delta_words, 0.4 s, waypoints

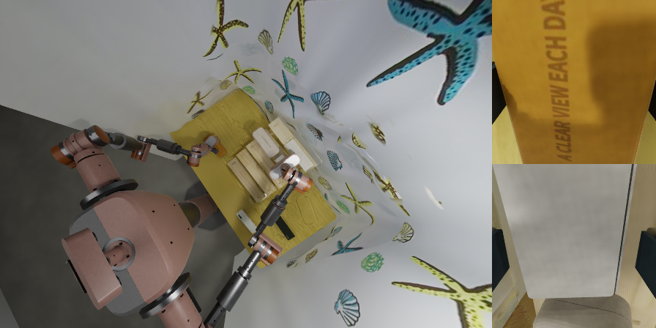R 183 980 107, 11 96 26, -78 25 -58, 65. L -199 1212 235, 14 96 23, -69 26 -67, 70. Camera 1243, 0 100 10, 100 0 0

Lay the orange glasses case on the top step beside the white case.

R right 1 down 1 near 1 cw 1 close 1 L right 0 tipaway 0 close 42
